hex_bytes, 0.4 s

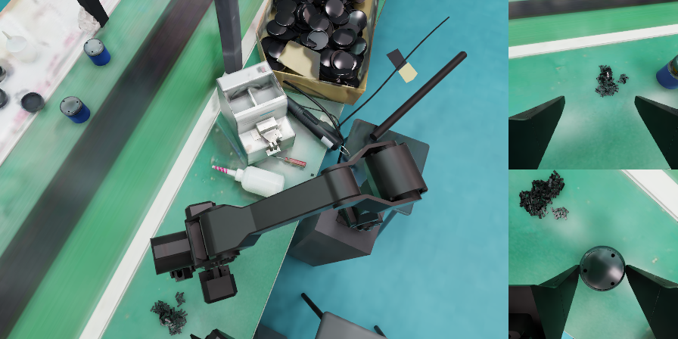R -103 715 49, -23 97 -7, -27 0 96, 54. L -140 686 -143, -55 73 41, 58 -1 81, 84. Camera 783, 0 95 32, 100 0 0

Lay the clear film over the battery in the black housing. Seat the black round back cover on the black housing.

7CE7FC8848008008006CC80080080080080080000F
